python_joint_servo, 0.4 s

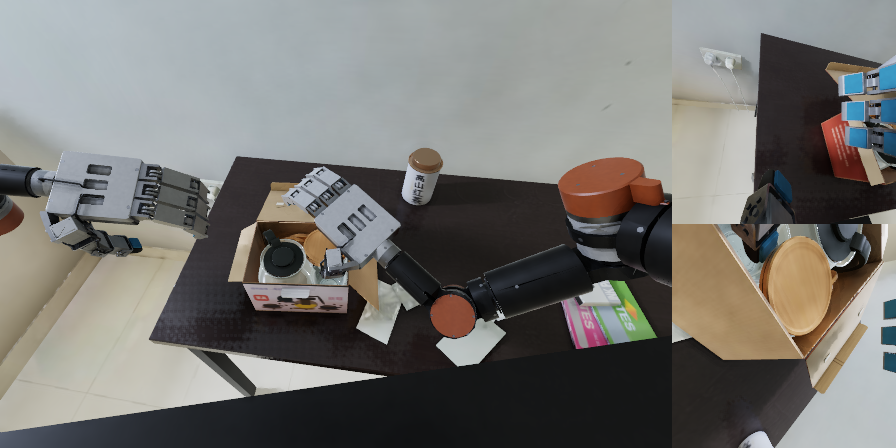R joints -35 96 -27 -69 125 -65 -65, 510 -36 125, 29 1 -96, -96 -5 -29, 141, tips -102 -32 150, -163 -199 128, -132 -216 127, -105 -237 123. L joints -142 -59 -51 55 -128 -88 -70, 529 283 193, 36 3 -93, 35 -93 11, 83, tips -101 53 142, -125 156 144, -94 167 143, -62 176 139. Torso joints 505. Base. Head -8 52. Camera 129 -9 682, 61 -8 -79, -13 -99 0
right.servo_j([-0.606, 1.675, -0.466, -1.208, 2.176, -1.139, -1.137])
right.gripper.move(0.141)
right.move_thumb(-0.102, -0.032, 0.150)
right.move_index(-0.163, -0.199, 0.128)
right.move_middle(-0.132, -0.216, 0.127)
right.move_ring(-0.105, -0.237, 0.123)
left.servo_j([-2.475, -1.032, -0.891, 0.965, -2.227, -1.531, -1.216])
left.gripper.move(0.083)
left.move_thumb(-0.101, 0.053, 0.142)
left.move_index(-0.125, 0.156, 0.144)
left.move_middle(-0.094, 0.167, 0.143)
left.move_ring(-0.062, 0.176, 0.139)
torso.move(0.505)
base.move(0.000, 0.000, 0.000)
head.move(-0.139, 0.905)

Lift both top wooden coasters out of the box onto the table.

right.servo_j([-0.586, 1.682, -0.472, -1.232, 2.133, -1.193, -1.181])
right.gripper.move(0.127)
right.move_thumb(-0.101, -0.036, 0.149)
right.move_index(-0.154, -0.188, 0.135)
right.move_middle(-0.125, -0.206, 0.133)
right.move_ring(-0.098, -0.226, 0.129)
left.gripper.move(0.084)
left.move_thumb(-0.101, 0.054, 0.142)
head.move(-0.137, 0.904)
